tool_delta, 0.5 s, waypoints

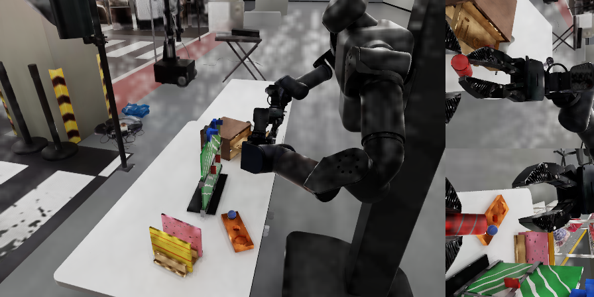R 172 583 1104, -38 41 -83, -89 7 45, 24. L 154 535 1009, 24 33 92, 97 0 -25, 40. Camera 797, 0 50 87, 100 0 0

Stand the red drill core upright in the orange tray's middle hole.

R512488514519506483476 L499501501500500500501
